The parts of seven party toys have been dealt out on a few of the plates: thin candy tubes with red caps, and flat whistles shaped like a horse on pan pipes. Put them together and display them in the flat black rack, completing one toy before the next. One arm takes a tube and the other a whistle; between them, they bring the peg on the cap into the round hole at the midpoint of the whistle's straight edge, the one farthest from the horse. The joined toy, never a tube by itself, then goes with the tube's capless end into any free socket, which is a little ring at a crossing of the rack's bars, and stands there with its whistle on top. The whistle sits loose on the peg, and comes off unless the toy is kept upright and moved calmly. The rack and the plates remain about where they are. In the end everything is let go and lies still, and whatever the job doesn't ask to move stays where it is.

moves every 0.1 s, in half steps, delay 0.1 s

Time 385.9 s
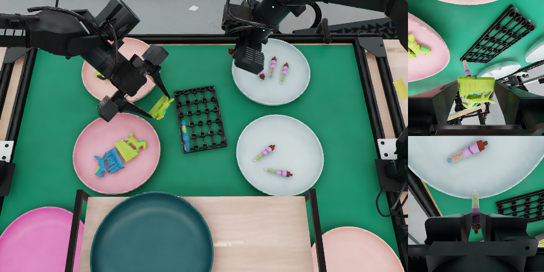C567 R520668373458591498489493401010 L481662337567566467563473573054

R476496497502498521492 L519490520486488485490
R475496494502496521492 L519490520488488484490
R475496492502496521492 L519488520488488484490
R476496491500496521492 L519488520486488485490
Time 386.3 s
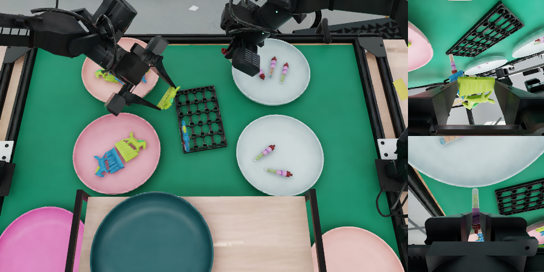C567 R515668372445583499492493401010 L485660341577555468553473580054

R476496489501496519492 L518490522486488485490
R478498489502496520492 L519488520486488485490
R478496489502496520492 L517488520486488483490
R479498487502496520492 L519488520486488483490
